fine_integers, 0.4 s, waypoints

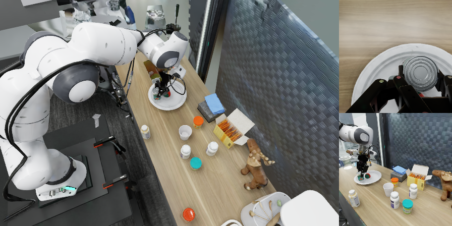R 523 240 59, -37 -1 -93, 0 100 -1, 44. Camera 355 -364 873, 19 48 -85, 93 -37 0
52323,24045,5885,47,-27662,92,4389

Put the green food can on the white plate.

52825,24554,5744,63,-27641,-6,371
